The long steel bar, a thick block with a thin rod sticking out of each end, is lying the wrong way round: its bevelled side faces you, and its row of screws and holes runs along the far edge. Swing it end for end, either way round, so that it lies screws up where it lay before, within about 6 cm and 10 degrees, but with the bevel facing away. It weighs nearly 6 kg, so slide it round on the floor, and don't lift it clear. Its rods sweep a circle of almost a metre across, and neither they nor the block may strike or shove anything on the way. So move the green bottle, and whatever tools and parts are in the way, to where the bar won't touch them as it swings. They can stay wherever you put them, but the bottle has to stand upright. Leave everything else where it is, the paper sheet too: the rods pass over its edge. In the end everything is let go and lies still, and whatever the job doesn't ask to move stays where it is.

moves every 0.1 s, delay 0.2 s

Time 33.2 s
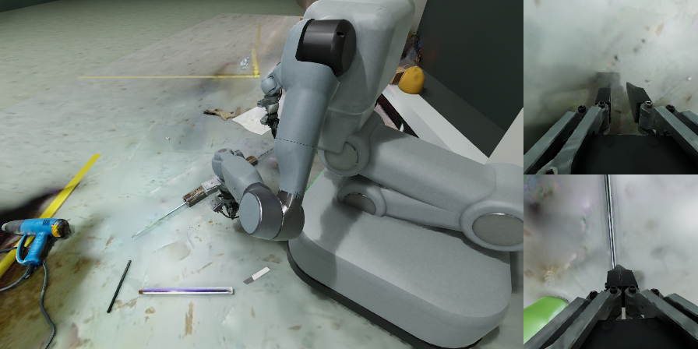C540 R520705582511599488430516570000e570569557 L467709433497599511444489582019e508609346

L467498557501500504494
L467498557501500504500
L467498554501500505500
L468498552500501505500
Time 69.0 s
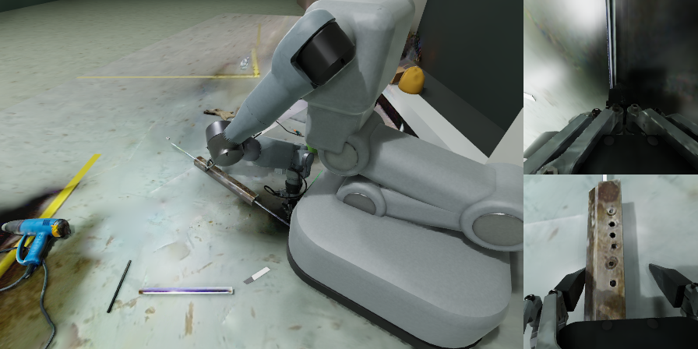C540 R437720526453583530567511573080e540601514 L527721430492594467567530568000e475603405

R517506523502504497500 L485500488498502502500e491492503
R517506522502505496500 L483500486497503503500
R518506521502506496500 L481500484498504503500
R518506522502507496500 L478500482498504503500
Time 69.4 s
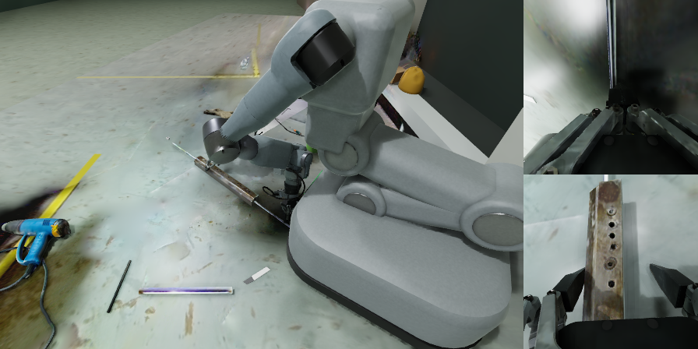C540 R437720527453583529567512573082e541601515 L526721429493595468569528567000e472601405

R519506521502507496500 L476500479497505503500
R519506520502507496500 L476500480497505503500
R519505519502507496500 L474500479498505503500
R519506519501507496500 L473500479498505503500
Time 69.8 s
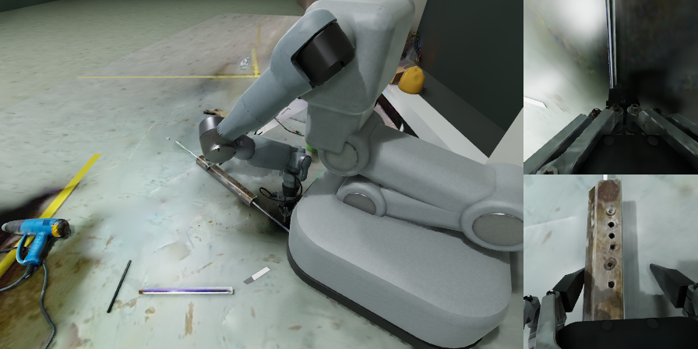C540 R439721528455584531571512570082e541601515 L522721426491595469573528563000e470599404

R518506517501507496500 L473500479497504503500e488488498
R518506517501507496500 L474500481497504503500e489489499
R519506517501508496500 L473500481498505504500
R519506516501508496500 L472501481498505504500
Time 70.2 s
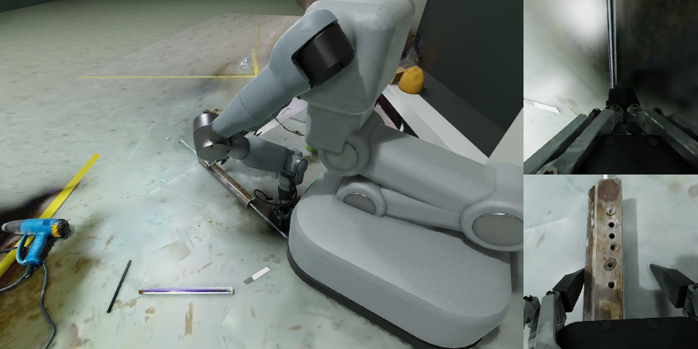C540 R440720529459585532575512565082e541601515 L517720422489595469576528558000e466596402

R519506516501507496500 L472500481497505503500
R519507515501507496500 L471500481498505503500
R519507514501507496500 L471500482498504504500
R519507514501507496500 L471500482498504504500
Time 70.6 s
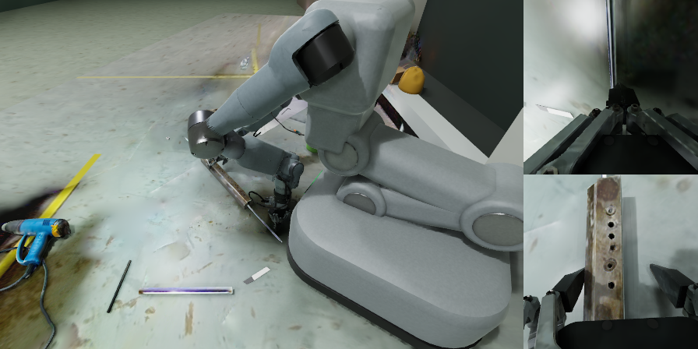C540 R442720529462586534580512559082e541601514 L512720418487594470580528553000e463593400

R520507514500507495500 L471500483498505504500
R521507513499507495500 L470500483498505504500e491488498
R521507513499507495500 L470499484498505503500e491488499
R520507513499506495500 L469499484498505504500
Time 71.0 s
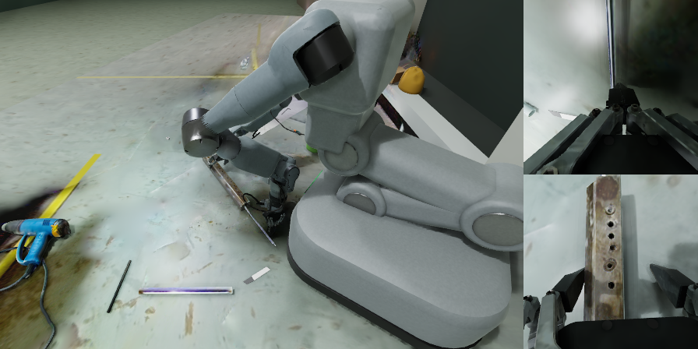C540 R444720529466587534584512553082e541602514 L506720413484594471583528547000e460590398

R520507512499506495500 L469499485498504504500
R521506512499506494500 L470499486498504504500
R521506512499507494500 L468499485498505504500
R520507512499507495500 L468499486498505504500
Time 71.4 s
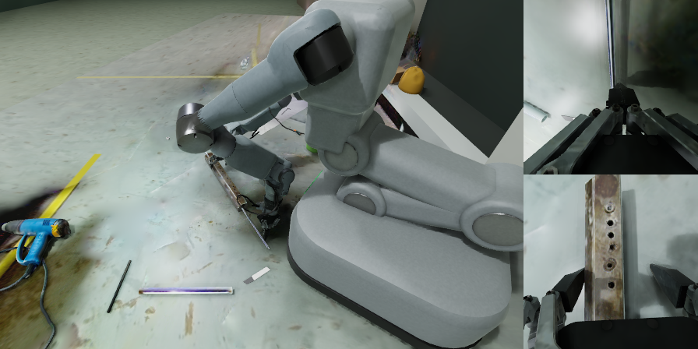C540 R446720529469589533587512548082e541602514 L501720410482594472586529542000e458587397

R519506511499506495500 L468499487498505504500
R520506511498506495500 L468499488499505504500
R519506510498506495500 L467499488499504504500
R519506510498506495500 L466499488499504505500
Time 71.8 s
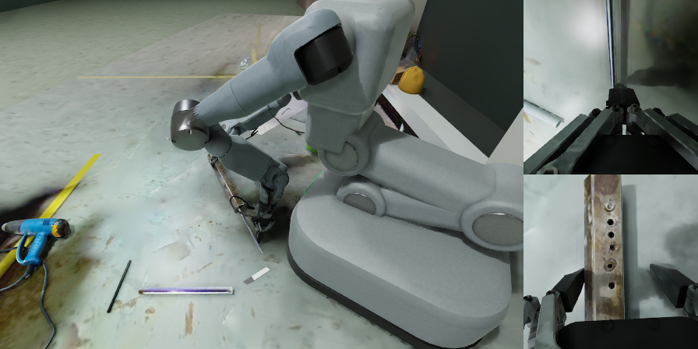C540 R448721529474591532590511542082e541601514 L495720407480594473589529536000e456583396

R520506510499506495500 L466499489499505505500
R520506510499506495500 L466499489498505504500
R521506509498507495500 L466498490498504504500e495491488
R520506509498507495500 L465498491499504504500e495492487
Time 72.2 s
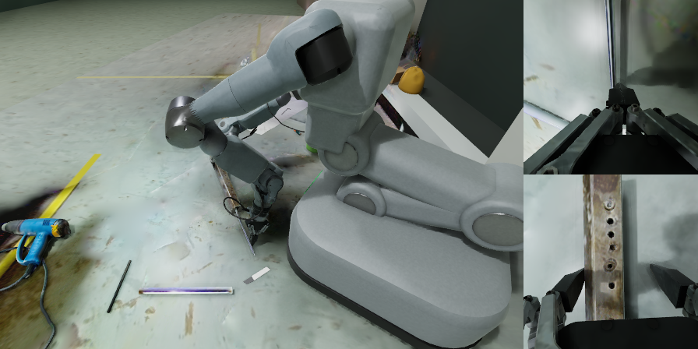C540 R449720529477593529592512536082e541601514 L488720404478594474591529530000e454580393

R520506509498506495500e500497505 L466499492500504504500
R520506509498506495500e500497505 L465498492499505505500
R520505509499505495500 L464498492499505505500
R520505508499506495500 L464498493499504505500
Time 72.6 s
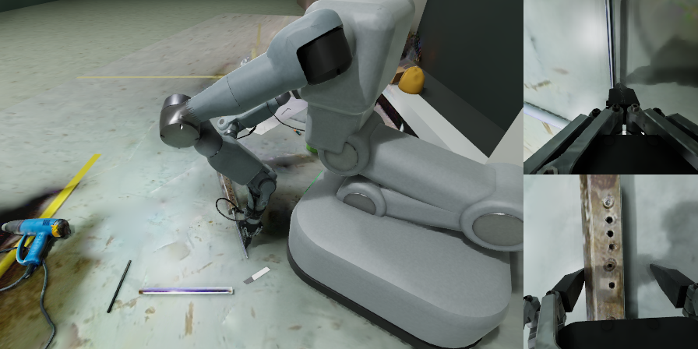C540 R451720528481595526595511529082e540601514 L482720402477594476593529525000e452578390

R520506508498506495500 L463498494499504505500
R519506507498506496500 L462498494499505505500
R519506507498506496500 L462497495500505505500
R520506507498506496500 L461497495500505505500e496491491
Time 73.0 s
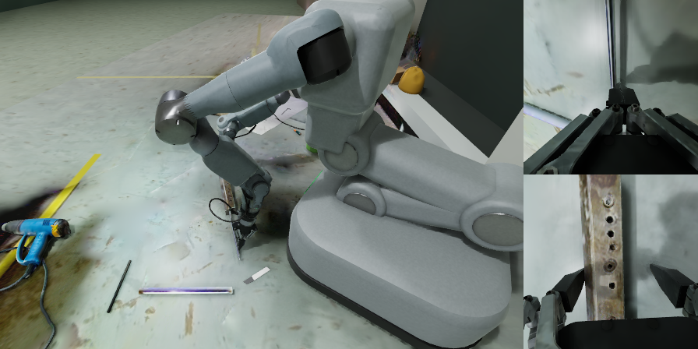C540 R453720528484596524597510523082e540600515 L476720400475594477594529519000e451575389

R520506506497506496500 L463497495499505505500e496491491
R521506506497506495500 L463497496499504505500
R520506505498506495500 L463497498500504505500
R520506505498506496500 L461497498500505505500
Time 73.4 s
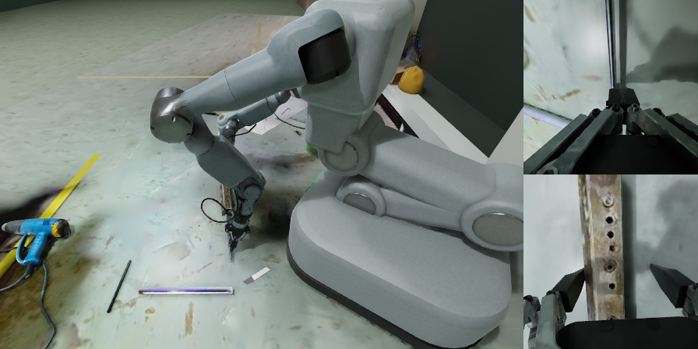C540 R455720528486597520598511516082e541600516 L470720399473594478595530512000e449572387

R520506504497506496500e504499507 L461497498500505505500
R521506504497505496500e504498507 L461496499500504505500
R520506504498504496500 L461496499500504505500
R519506503498505496500 L460496500500505506500
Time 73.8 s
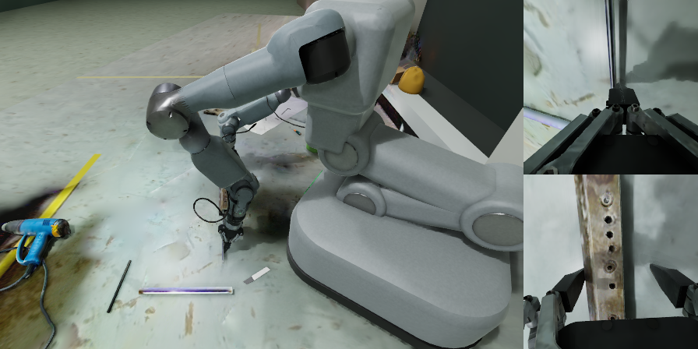C540 R457720527488598517599510509082e542600517 L463721398472594480595529507000e448569387

R518506503498504496500 L464496500500504506500
R518506503498503496500 L467496501500503505500
R517506503499503496500 L472496501500502504500
R517506503499502496500 L473495501500502505500
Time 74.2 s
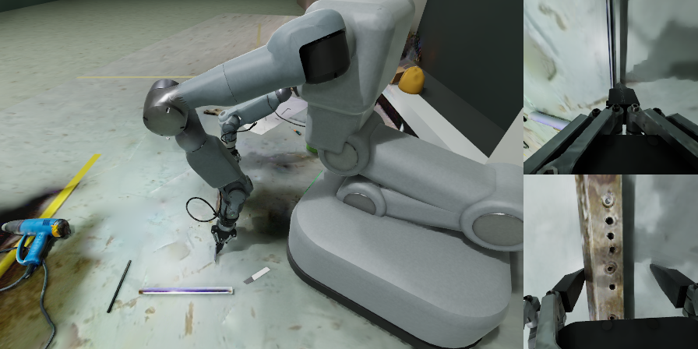C540 R458720527490598514599510504082e542600518 L457721397470594482595530502000e447567387

R505502500500501496500 L487497501500501505500e500500506
R493497498500501496500 L501500500500501505500e502507506
R494498499500501497500 L500500500500501504500
R497498500
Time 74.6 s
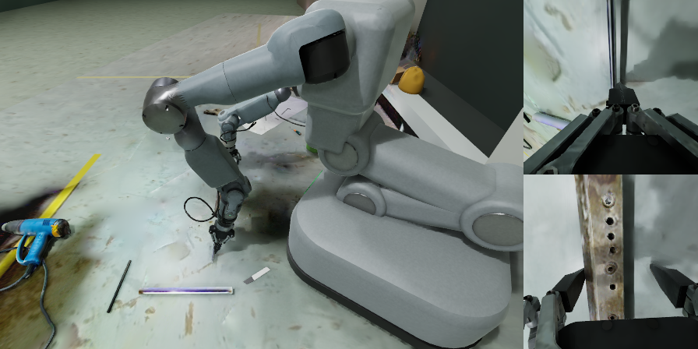C540 R458720527492599513600508502082e541600517 L455720397468593482595532500000e447567388

L499500502
L499500502
R499499499 L499500502
R499499499
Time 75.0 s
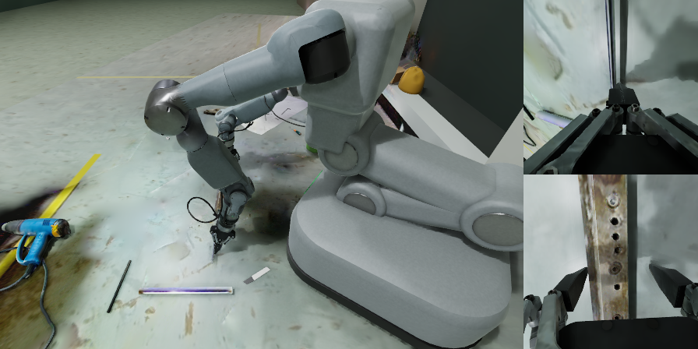C540 R457719527494599514600506502081e538599515 L455720397466592482594535500000e448568388

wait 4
R503500500 L496499501
R508502500 L493499501
R512505501 L489498500
R513507500 L486497500
R515507500 L482497500
R518508501 L479496499499501502500
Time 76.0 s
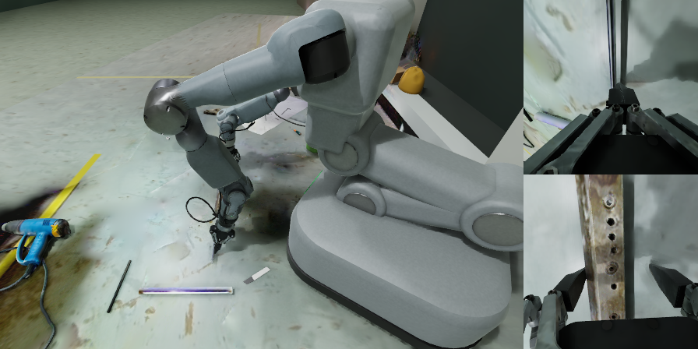C540 R458719527492599513600508502081e540599517 L455721397468593482594533500000e447567388

R518508500499501497500 L475496499499502503500
R517508499498502497500 L473496499499503504500
R518508499497503496500 L468495499499504504500
R519508498497503496500 L464495499499505505500
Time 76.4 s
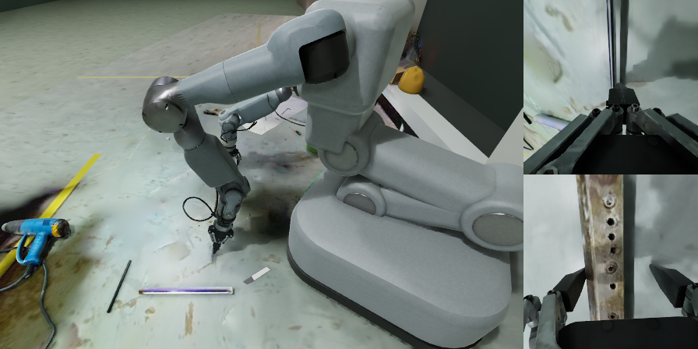C540 R459719527491599513600509502081e543600519 L454721397470594482595531499000e447566389

R520508498497504496500 L461494500499505505500
R520508497497504496500 L464495501499505505500
R520508497497504496500 L463495502499505505500
R520508497497503496500e506500507 L462495502499505505500e497492510
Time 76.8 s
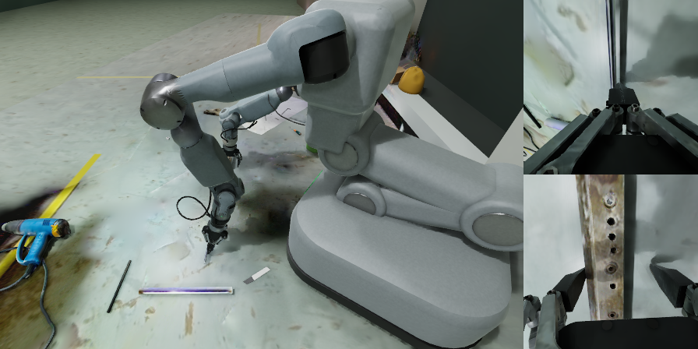C540 R460719526492599509600509497082e544600519 L448721397468593483595531493000e446564390

R520508497497503497500e506499507 L460494503499505505500e497491510
R519508497497503497500 L460493504499505505500
R518507497497503497500 L460493505499505505500
R518508497497503496500 L462493505499506505500
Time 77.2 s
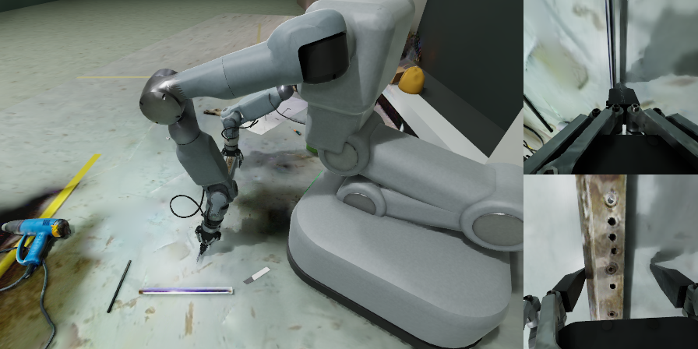C540 R462719525492600505599508492082e545600521 L441721397467593483594531487000e446563392

R519508496496503496500 L462493506500506505500
R519508496496504497500 L462493506500505505500
R520508495496504497500 L461493507500505506500
R519508495497503497500 L462493508500505506500
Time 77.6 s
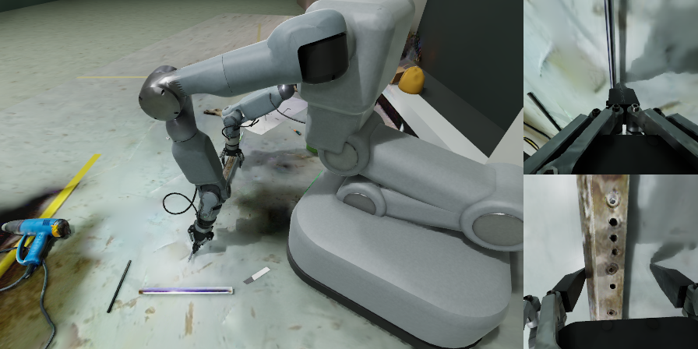C540 R463719524492600500599508487082e546600522 L434721397465592485593532480000e446561394

R500500500500500500500 L500500500500500500500
R500500500500500500500 L500500500500500500500
hold
R502501500
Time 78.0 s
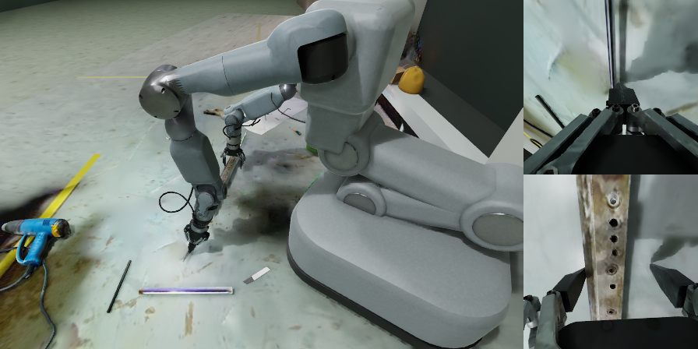C540 R464719523492600499599508485082e548600523 L431721398464592485592533478000e446561395

R502501500
R502501500
R506503499500500498500 L495498501500501502500
R510504499500500495500 L492497502500501505500
R513506499500500496500 L488496503500501504500
R516508499 L484495504
